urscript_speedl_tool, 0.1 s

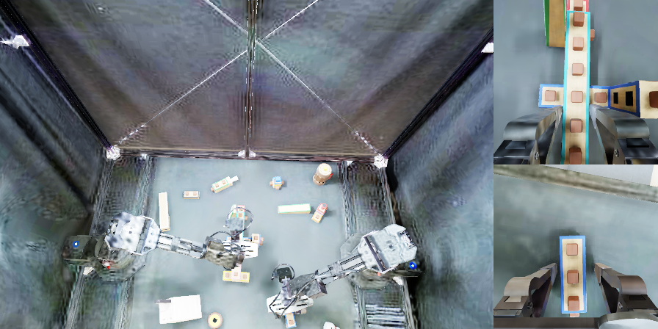R 166 1219 27, 3 97 -26, -99 -1 -15, 51. L -10 1197 257, 8 90 42, 100 -7 -3, 31. Camera 1246, 2 90 44, 100 -2 0

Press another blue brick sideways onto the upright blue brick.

speedl(in_tool([-0.005, 0.009, -0.001, 0.00, 0.00, 0.00]), a=5) # right
rq_move(210) # right
speedl(in_tool([-0.004, 0.004, -0.001, 0.00, 0.00, 0.00]), a=5) # left
rq_move(255) # left
